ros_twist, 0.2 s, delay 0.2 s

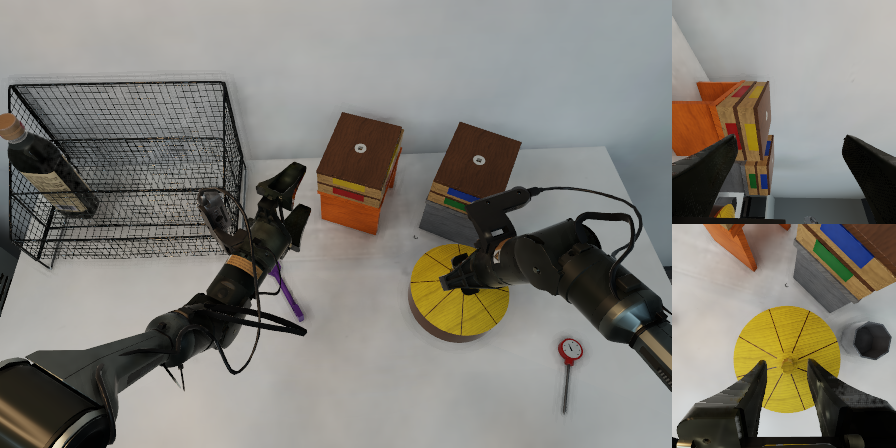R 304 -200 155, 34 11 -93, 30 -95 0, 40. L 416 50 214, 86 -51 0, 0 0 100, 99. Camera 25 15 792, 50 -3 -87, -5 -100 0

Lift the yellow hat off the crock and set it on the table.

right_twist: {linear: {x: 0.000, y: 0.000, z: -0.043}, angular: {x: 0.00, y: 0.00, z: 0.00}}
right_gripper: {position: 0.040}
left_twist: {linear: {x: 0.000, y: 0.000, z: 0.000}, angular: {x: 0.00, y: 0.00, z: 0.00}}
left_gripper: {position: 0.100}
